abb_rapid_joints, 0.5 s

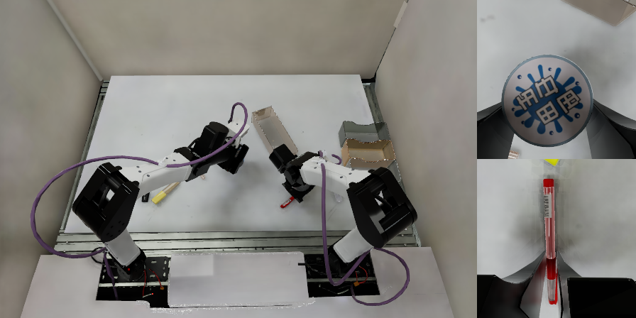R joints 31 90 48 -45 26 84, 236 -212 19, 27 -36 -89, -80 -59 -1, 10. L joints -42 98 60 0 3 0, 340 2 93, 56 -54 -62, -68 -73 2, 64. Camera -158 -5 929, 50 -1 -86, -2 -100 0
T_ROB_R: MoveAbsJ [31.4,89.8,47.6,-44.8,26.5,84.5], vmax, fine, tool0;
T_ROB_R: g_MoveTo 10.4;
T_ROB_L: MoveAbsJ [-41.9,97.9,59.8,-0.3,3.0,0.1], vmax, fine, tool0;
T_ROB_L: g_MoveTo 64.2;

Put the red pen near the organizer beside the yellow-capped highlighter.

T_ROB_R: MoveAbsJ [31.3,90.0,46.9,-44.8,27.3,84.3], vmax, fine, tool0;
T_ROB_R: g_MoveTo 0.0;
T_ROB_L: MoveAbsJ [-50.4,87.6,41.5,10.0,-0.4,-0.5], vmax, fine, tool0;
T_ROB_L: g_MoveTo 48.7;
